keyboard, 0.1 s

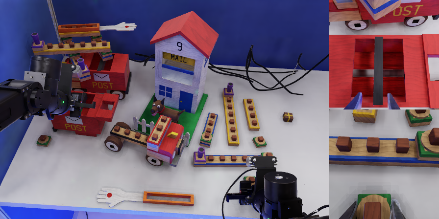R 252 687 375, -4 61 79, 100 0 5, 31. L -237 577 543, 8 76 65, 99 0 -12, 26. Camera 701, 2 73 68, 100 -3 0

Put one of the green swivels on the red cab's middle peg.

R> x31 L> x1
